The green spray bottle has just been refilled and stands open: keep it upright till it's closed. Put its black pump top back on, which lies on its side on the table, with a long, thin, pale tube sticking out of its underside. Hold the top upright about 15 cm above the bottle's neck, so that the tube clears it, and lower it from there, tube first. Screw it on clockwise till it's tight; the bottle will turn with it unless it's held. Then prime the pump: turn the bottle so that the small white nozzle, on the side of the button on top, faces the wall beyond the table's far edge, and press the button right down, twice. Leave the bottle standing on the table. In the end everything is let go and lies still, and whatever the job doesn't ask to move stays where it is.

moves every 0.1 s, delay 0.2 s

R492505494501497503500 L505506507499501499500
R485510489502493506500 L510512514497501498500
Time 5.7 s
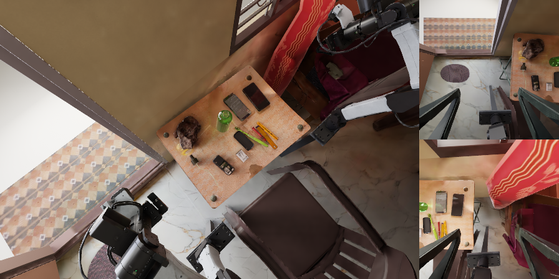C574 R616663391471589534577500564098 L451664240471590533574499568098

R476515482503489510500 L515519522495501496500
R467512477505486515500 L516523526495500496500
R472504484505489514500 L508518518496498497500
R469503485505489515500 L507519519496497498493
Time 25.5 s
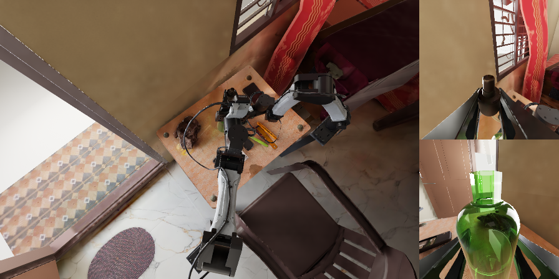C574 R519715330406497467467501594065 L521654335496498600599513505030

L495524501
L495523501
L496523501503501500490
L496523501503501500490
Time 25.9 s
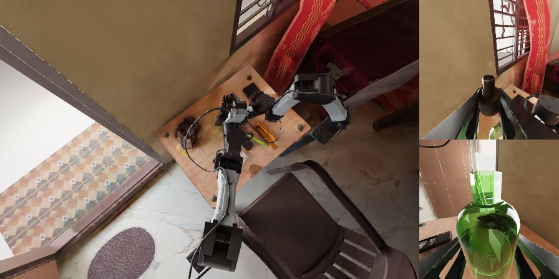C574 R519715330406497467467501594065 L521665334496500600599513504030

L495523502503501500490
L495521502503500499490
L495519502504500498490
L496516501504500497490
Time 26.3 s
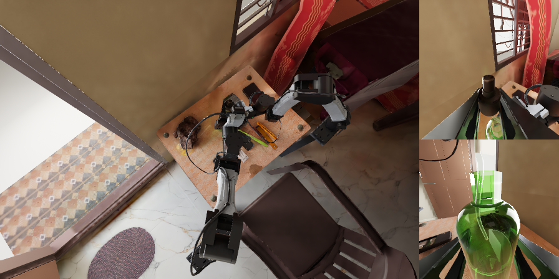C574 R519715330406497467467501594065 L522675334497500600599514503030

L498514501504500495490
L500512501504500493490
L501510501503500492490
L500507501503500493490
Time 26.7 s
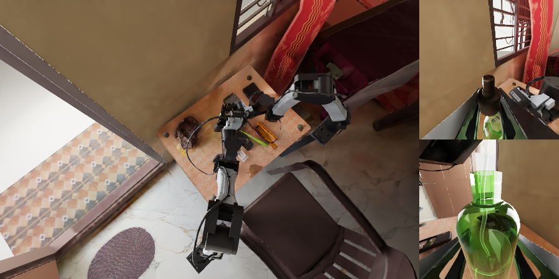C574 R519715330406497467467501594065 L521683335497499600599512504030

L500506501502499494490
L501505501502500494490
L502507501501500494490
L502508500500500494490
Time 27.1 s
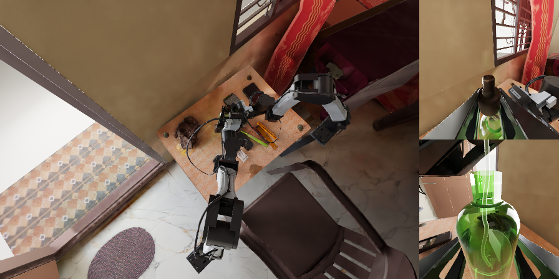C574 R519715330406497467467501594065 L522685335497498600600508504030

L502509500500500495490
L502510500500499495490
L502509501500499495490
L501507500500499496490
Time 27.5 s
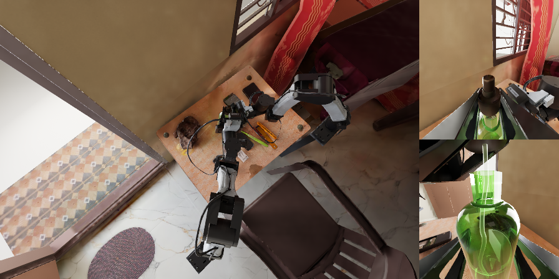C574 R519715330406497467467501594065 L523687335497498600600504503030

L499503500500499497490
L498501500
L498501500
L498501500
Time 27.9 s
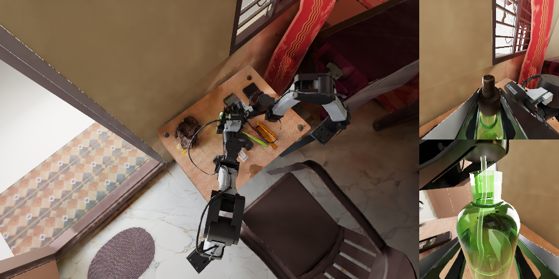C574 R519715330406497467467501594065 L523689335497498600600502503030

L498501500
L498501500
L499502500
L499502501
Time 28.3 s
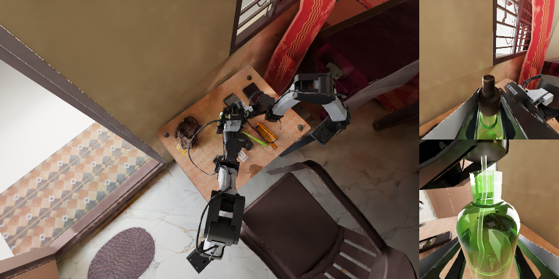C574 R519715330406497467467501594065 L523689335497498600600501503030

hold
L500502501
hold
hold
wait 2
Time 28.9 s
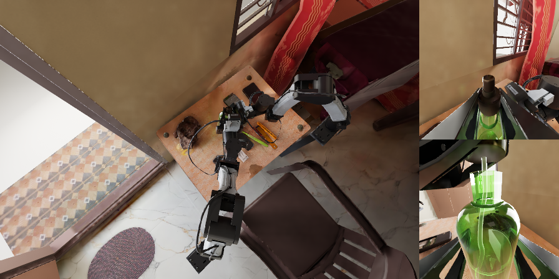C574 R519715330406497467467501594065 L523689335496498600600500504030

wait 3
L499501501
L499503501
L499505501
L499506501
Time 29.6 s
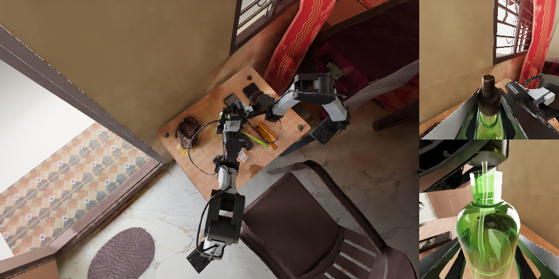C574 R519715330406497467467501594065 L523690335496498600600500504030

L499507500
L499508500
L499511500
L499515499
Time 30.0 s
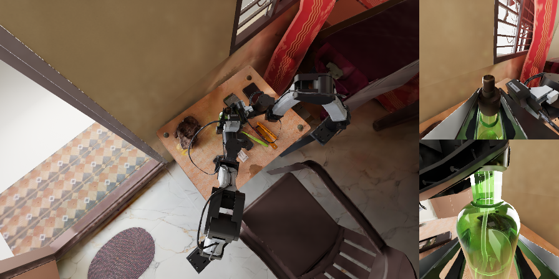C574 R519715330406497467467501594065 L523691335496497600600500504030

L500516499496501501490
L500519499495501501490
L500522499494501501490
L500524499494501501490
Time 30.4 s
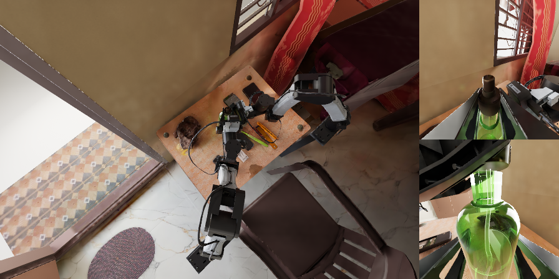C574 R519715330406497467467501594065 L523690335495494600600499505030

L500525499493501501490
L500526499493501501490
L500526499492501502490
L500526499492501502490
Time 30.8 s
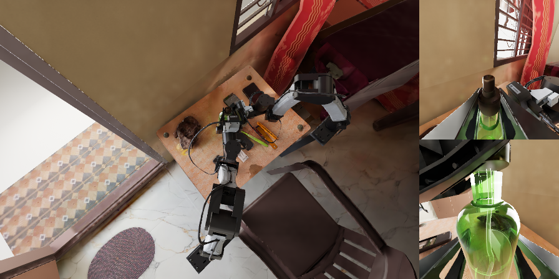C574 R519715330406497467467501594065 L522690335495492600600498505030

L500526499491501502490
L500526499491501502490
L500526499491501502490
L500526499491501502490
L500526499491501502490
L500526499491501502490
L500525499491501502490
L500521500492501501490
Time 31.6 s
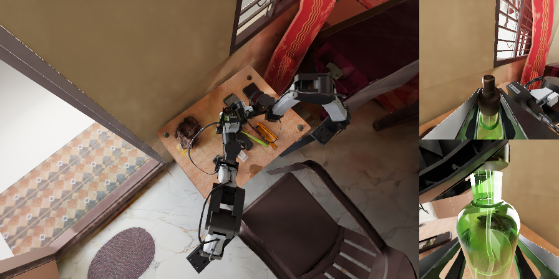C574 R519715330406497467467501594065 L522691335495492600600498505030

L501507500497500501490
L501507500497501501490
L499495499501500500531
L497484499505499499531
L498483499505499499525
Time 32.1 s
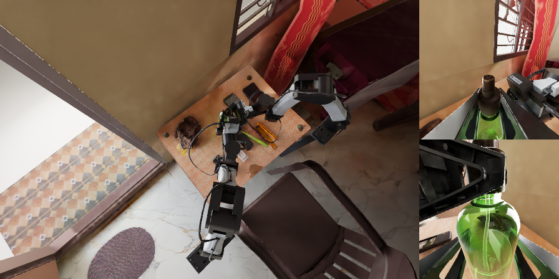C574 R519715330406497467467501594065 L523695335495496600600499505032

L499479500507499499500
L500476491503499494500
L502472482500498490500
L501467474497497486500
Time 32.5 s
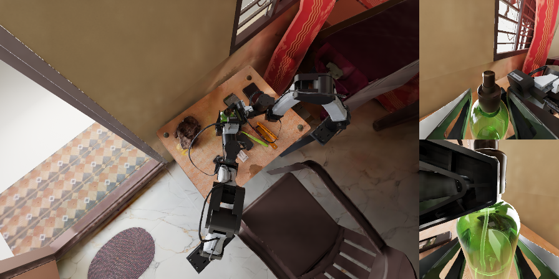C574 R519715330406497467467501594065 L523697335495498600600499505060

L503454472499497482500
R499484501500501504490 L501452475500496482500
R498469501501501508490 L498462477498495483500
R498457501501501511490 L497473479496495485500
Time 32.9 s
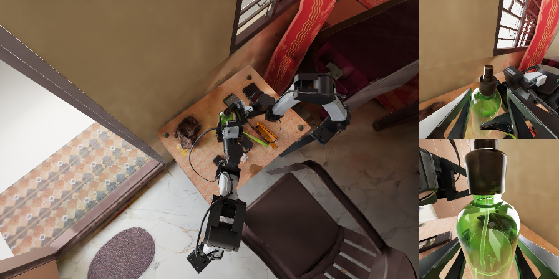C574 R519715330406497467467501594065 L524694327495508600599489506060

R498444501501500515490 L496476476494494483500
R499431502502500518490 L496473472493494481500
R500426502502500520490 L494468468492492480500
R500427501502500521490 L494471476496494485500
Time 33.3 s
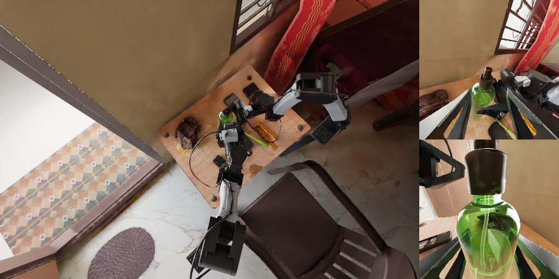C574 R519715330406500467467502594065 L523690321493518598596475512060

R501424500503500523490 L494474475495493484500
R499426496502500523490 L493474474493492483500
R497426492502500522490 L492468469492490480500
R497428494502500523490 L494461478498492484500
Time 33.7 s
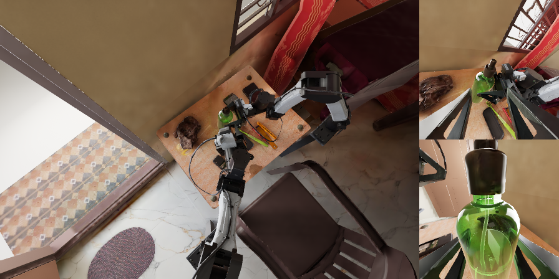C574 R519712330406501467467503594065 L522688313491531595591463521060

R490428484502499523490 L492461478498491484500
R490429486502499523490 L493472485499493489500
R491428490502499524490 L495477490500495492500
R488430485501499523490 L493470485500494490500
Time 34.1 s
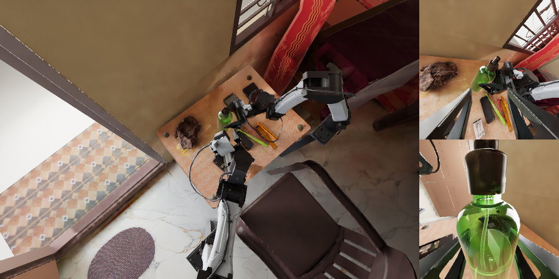C574 R518711328406502466466504594065 L520684305489542590582453532060

R481433478501499522490 L489464482499492486500
R482433480501499523490 L491460486502493488500
R480439473501498522490 L490459485502492487500
R482449477500499520490 L489468486501493488500
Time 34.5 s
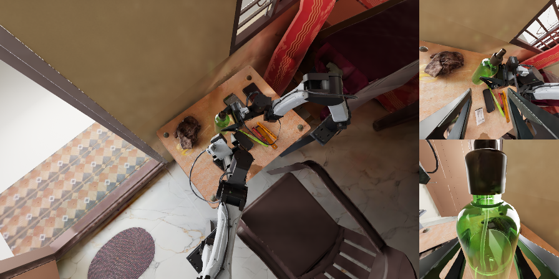C574 R514708323407502464464503593065 L519684301488551585576450541060

R477455475499499518490 L484470483499491486500
R475458469499499517490 L482467481499490485500
R474457468499499517490 L482465481499491485500
R474455466499498517490 L481465480499490485500
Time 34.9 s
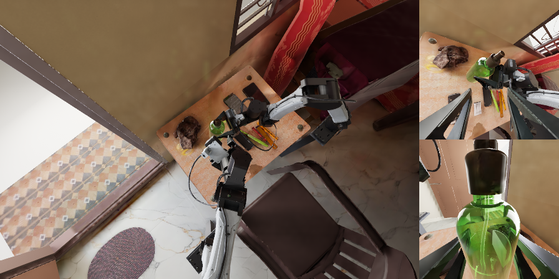C574 R508707314408500461461502592065 L516681297487558580567445550060

R473453466498498517490 L480468478497490485500
R474452470498499518490 L482470478497491486500
R473452469498499518490 L481471476497490486500
R473453467497499517490 L480472475496489485500
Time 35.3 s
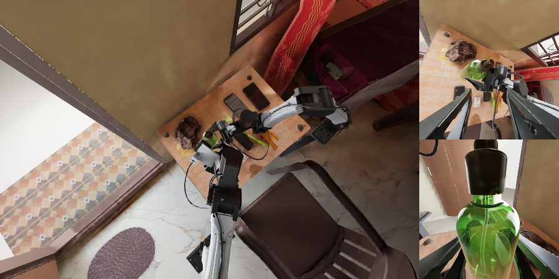C574 R501710303410503457457503590065 L510677292487566574553442562060

R477452474497499517490 L484474478498490487500
R479452474497499517490 L485475481497489487500
R479452475497499517490 L487479482495488486500
R479452478496499518490 L485482486493485485500
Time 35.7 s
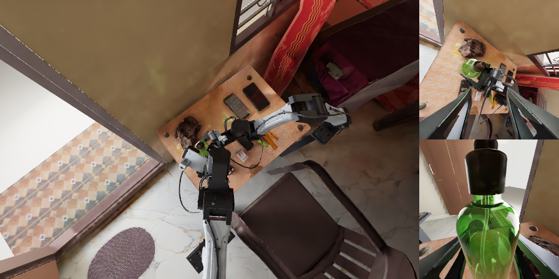C574 R494712293411505454454503589065 L503674286488574566538442572060

R483453480496499518490 L486486489492484484500
R489455486496500518490 L488491491492483485500
R492456492496501518490 L488493492492483485500
R494462495496501517490 L489493494492483486500
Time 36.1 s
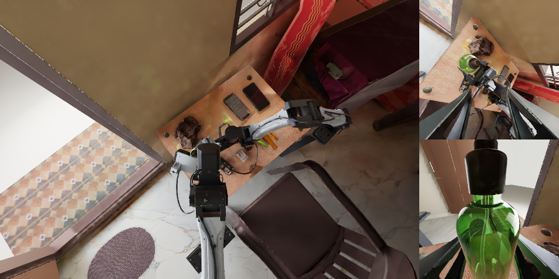C574 R489715286412507453453504588065 L498672284489582556518446582060

R495467496496501517490 L488493496493482487500
R496472497497500516490 L491493496493482489500
R497477497497500514490 L493495495493482489500
R497481497497500512490 L495496494493483490500
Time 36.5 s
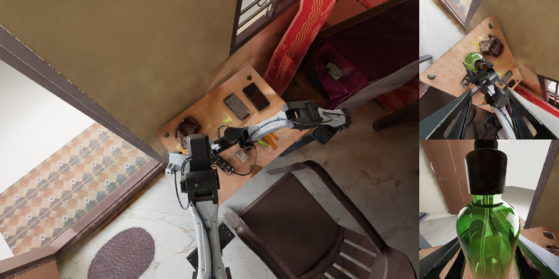C574 R488715285412504453453503588065 L494675284492591541494458591060

R498487497498500511490 L494497494493482491500
R498490497498500509490 L495499494494483492500
R498492497498500508490 L496498495495485494500
R498494497498500507490 L496497495497487495500
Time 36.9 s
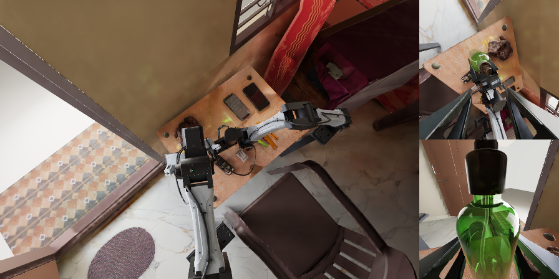C574 R487715285412502453453502588065 L493677284495595531478468592060

R499496497498500506490 L497495496499489496500
R499498497499500505490 L497495496500490497500
R499500497499500504490 L497495497500491498500
R499501497499500504490 L497496498500492498500
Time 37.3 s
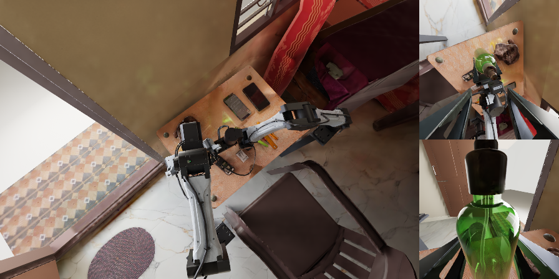C574 R487715285412500453453502588065 L493681284497597524465477591060

R499501497499500504490 L497495498500494499500
R499501497499500504490 L497492498502496499500
R499501497499500503490 L497489498503497500500
R499501497499500503490 L497488498503498500500
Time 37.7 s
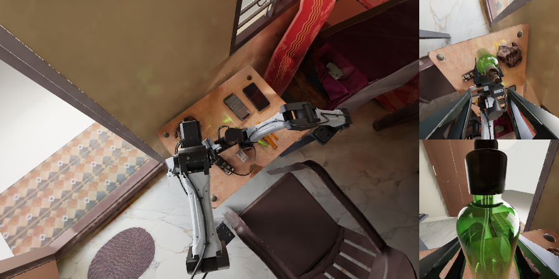C574 R487715285412500453453502588065 L493683284497598520460480589060

R500501497 L497488498503498501500
R500501497 L497488498503499501500
R500501497 L497488498503499501500
R500501497 L497488498503499501500
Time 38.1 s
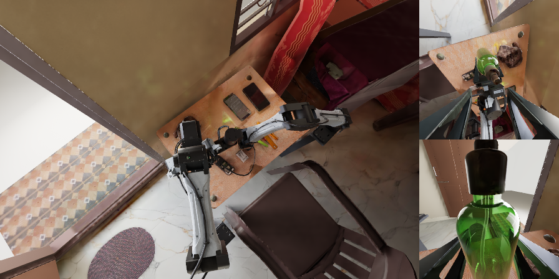C574 R487715285412499453453501588065 L493683284498598520459481589060

R500501497 L497488498503499501500
R500501497 L497488499503499501500
R500501498 L497488499503499501500
L498491499503499501500
L498493498
